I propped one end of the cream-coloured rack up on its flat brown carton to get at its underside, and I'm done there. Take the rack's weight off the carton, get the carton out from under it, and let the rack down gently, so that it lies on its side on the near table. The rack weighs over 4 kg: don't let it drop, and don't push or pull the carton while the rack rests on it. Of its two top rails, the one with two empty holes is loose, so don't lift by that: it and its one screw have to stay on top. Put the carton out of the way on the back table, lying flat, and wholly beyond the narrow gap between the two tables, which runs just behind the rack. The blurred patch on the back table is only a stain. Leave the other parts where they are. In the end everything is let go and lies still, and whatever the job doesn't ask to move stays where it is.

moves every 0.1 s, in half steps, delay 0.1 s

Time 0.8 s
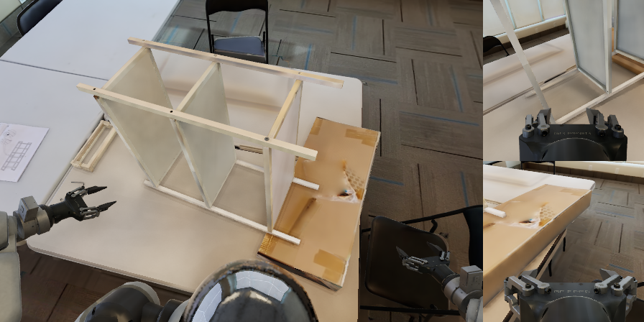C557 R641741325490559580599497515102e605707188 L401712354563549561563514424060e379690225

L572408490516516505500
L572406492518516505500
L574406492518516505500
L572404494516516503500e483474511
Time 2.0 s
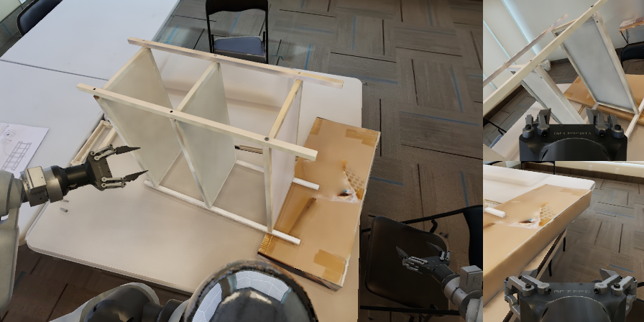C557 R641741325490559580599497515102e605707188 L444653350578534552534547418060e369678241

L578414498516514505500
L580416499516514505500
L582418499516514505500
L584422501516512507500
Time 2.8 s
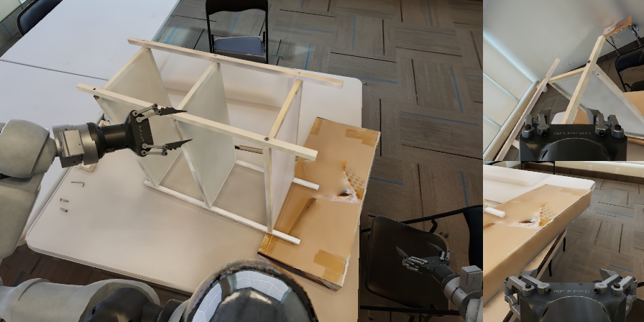C557 R641741325490559580599497515102e605707188 L476624352584531546517565426060e363661273

L567456508510506503500
L561462511508504506500
L540474506506504504500
L540476508506502502500
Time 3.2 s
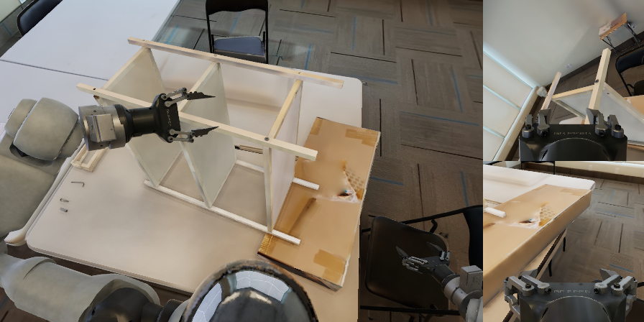C557 R641741325490559580599497515102e605707188 L490616354584531544511570430060e366650288

L553474513508502504500
L569472510508504508500
L541480510504502504500
L541482512506500502500
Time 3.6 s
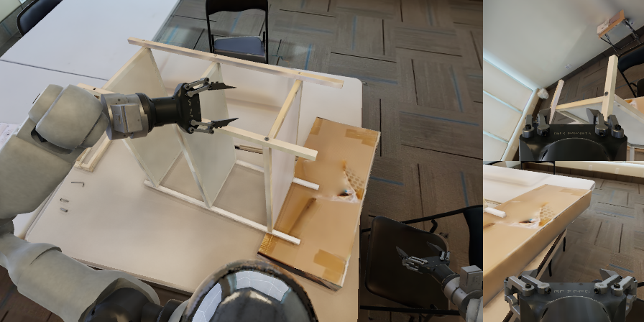C557 R641741325490559580599497515102e605707188 L501612356584532544507574433060e371642298

L555480517508500504500
L571484514508502508500
L543490512504500504500
L543492514504500504500
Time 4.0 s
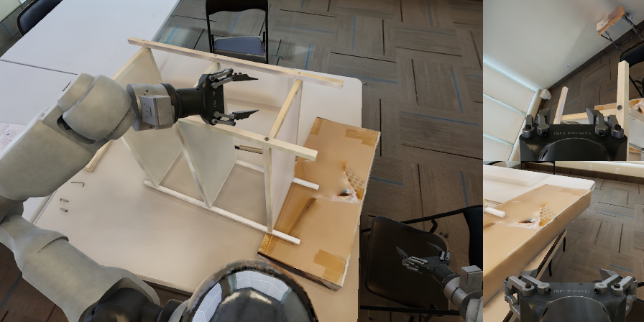C557 R641741325490559580599497515102e605707188 L511609358583532545504577437060e377634306

L555492521508500506500e529448522
L569494520508502506500e537436524
L541494514
L543500516504500504500
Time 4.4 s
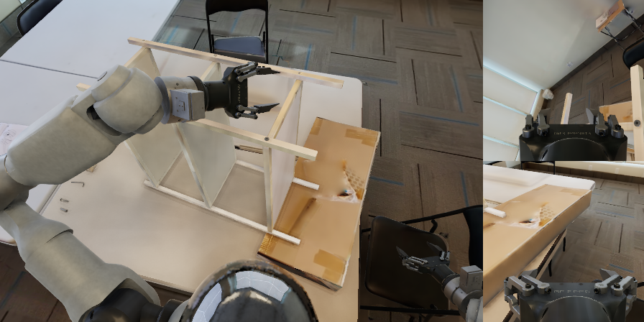C557 R641741325490559580599497515102e605707188 L522608362583532546502580441060e383625311

L557500523508498506500
L569506524508500508500e545442519
L541504518504500504500e524452499
L537506520506498504500
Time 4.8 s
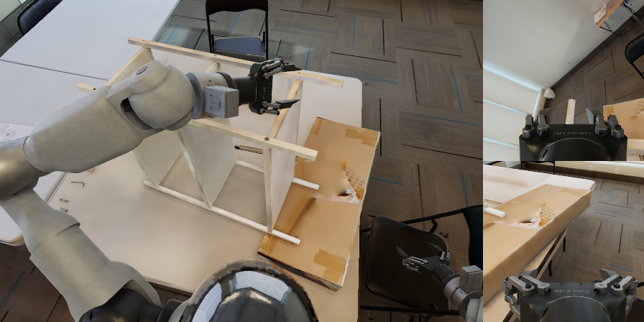C557 R641741325490559580599497515102e605707188 L533608365581533548498583444060e390618316

L552512527510498503500
L568522528510500505500
L541514520506500504500e530460498
L537518522506500502500e526460493
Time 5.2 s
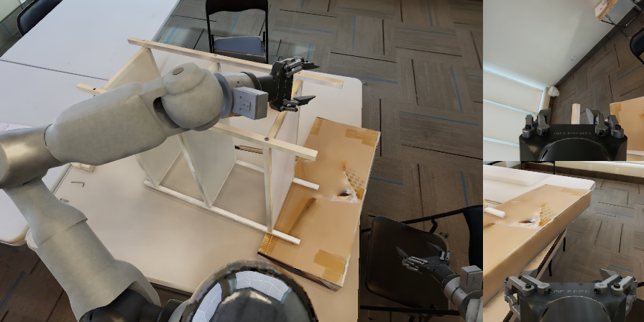C557 R641741325490559580599497515102e605707188 L544611370580533550496586450060e397611319

L542520532512498501500
L552538533510500505500
L535526520506500504500
L523522521506500502500e520478497
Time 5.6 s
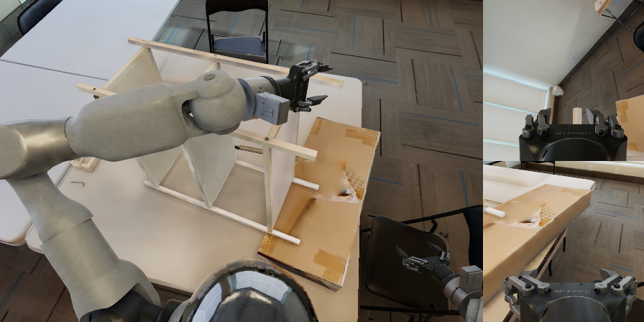C557 R641741325490559580599497515102e605707188 L552616375579531552495589456060e404606320

L521522521508500500500e518476493
L519526521506500502500
L515522513506500502500
L513516511
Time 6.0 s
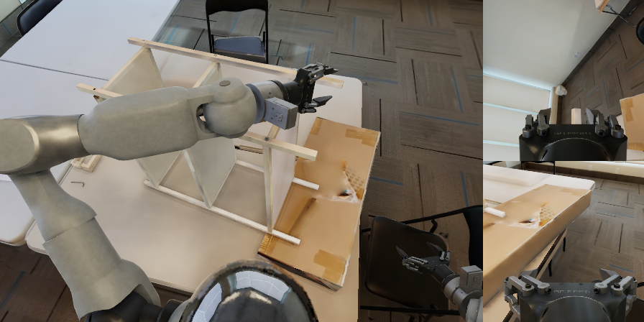C557 R641741325490559580599497515102e605707188 L556620379579528554495592460060e407603320

L510516507504502500500e510486495
L508514506e507482490
L502512508
L506510504502500502500
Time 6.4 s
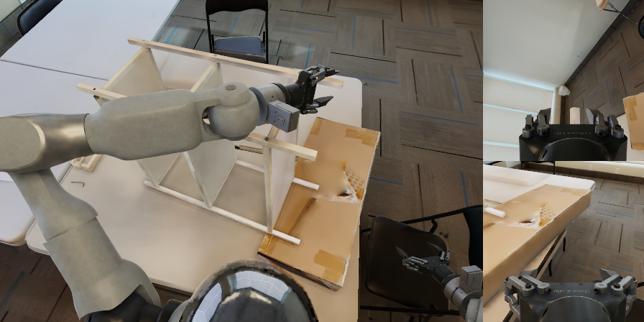C557 R641741325490559580599497515102e605707188 L558623381580527554495592462060e409601320

L506510506504502500500
L504510508
L500510506e504490494
Le504486492
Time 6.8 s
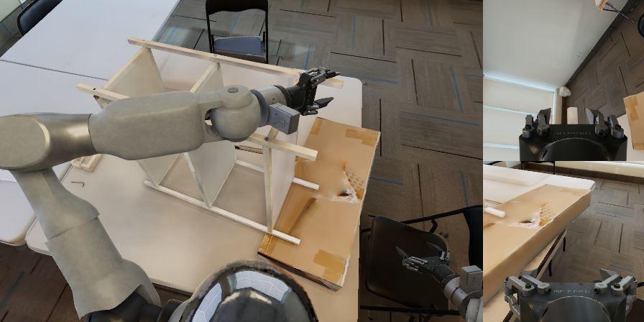C557 R641741325490559580599497515102e605707188 L559625382580526554494593464060e410601321

hold
hold
hold
R487500483500502502500 L502502502502498500481
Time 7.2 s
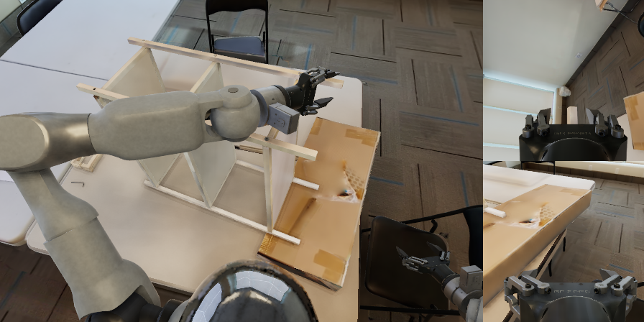C557 R641741325490559580599497515102e604707187 L559625382580526554494593464060e410600320

R474500463498506502500 L504504504502498500481
R459504448498508504500 L506510504500498502486
R451502445498506504500e449480441 L504512508
R449504443498508504500e448470437 L505508510502498500500
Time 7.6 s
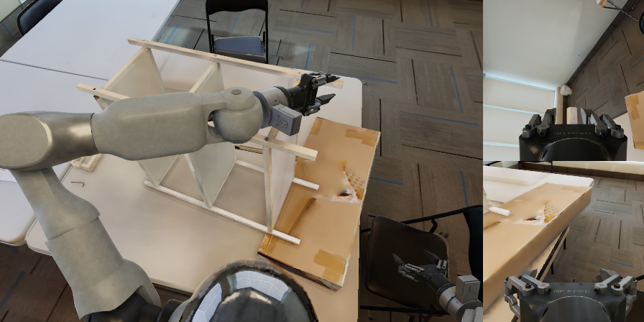C557 R636741318492559580599500511102e597707181 L560625383579526555494593465042e411599320

R468502466 L501506510e507482490
R464504468498504502500 L502506506e511478487
R456502460498506504500 L502504508
R441506449496508506500e443464445 L503506512502498502500
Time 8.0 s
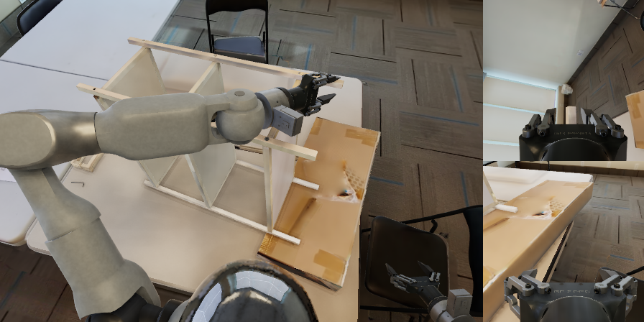C557 R628742310494560579600502507102e589703172 L560627384579525556495594466042e413597319

R464504470e476458459 L503504510
R460508470498504502500 L502504508
R450510465498506502500 L503504512500496500500
R436512458498508504500e437460455 L503506514e514486495
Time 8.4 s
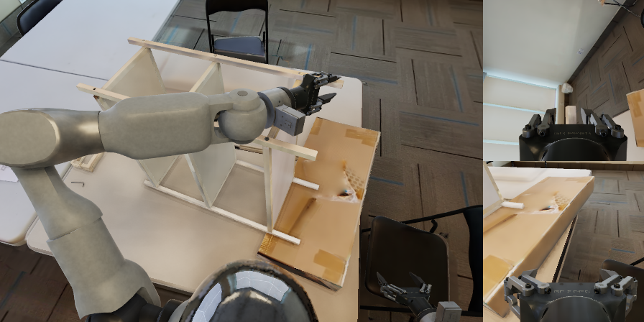C557 R620744303496561579600504502102e581697165 L561627386578525557494594466042e415597320

R459504476e476458467 L502504508e510484491
R453510479498502504500 L500500508
R443514475498506504500 L503502510502498500500
R428516468496508506500 L505504512
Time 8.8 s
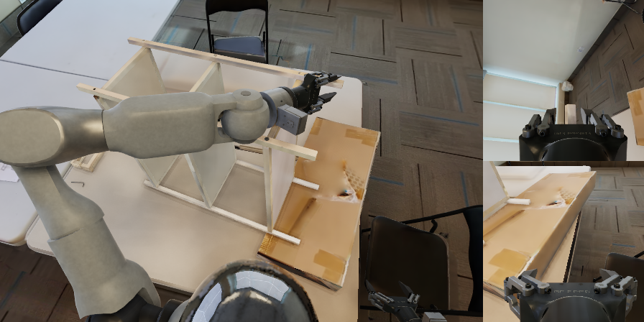C557 R610746297498562578600506497102e572691158 L562628387578525558495594466042e416595319

R455508483e481456477 L502506508
R455508488498504502500e493452478 L501502510502498500500
R441518481498504502500 L503504512e514486493
R423520480498506506500 L503506514502496500500e518484493
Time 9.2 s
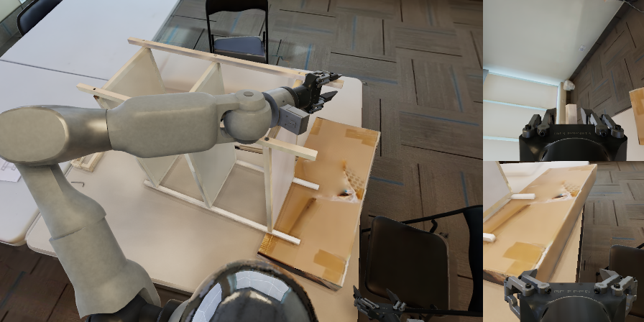C557 R600748293500563578599508493102e565684154 L563629389577524559495594467042e418595320

R453514487498506504500e489464487 L500500508
R452512495498504504500e503464488 L500502508
R438522494496504504500 L503504510
R424522494498506506500 L505504514502498502500
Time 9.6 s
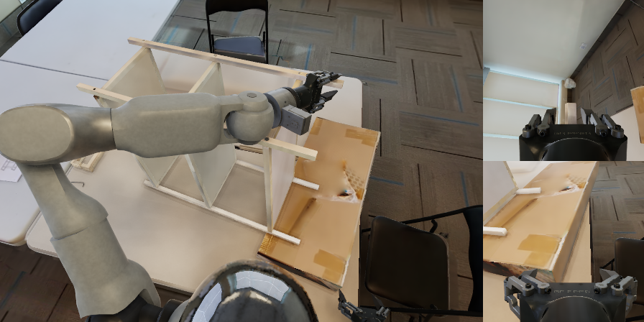C557 R590752290503565576599510488102e561677151 L563630390576524560496595468042e420593319

R452512497500504506500e504476494 L503502510
R452516501500506506500e518482495 L501502510
R440526503498506504500 L501504512e512490495
R422528506498506506500 L505506512e514490495
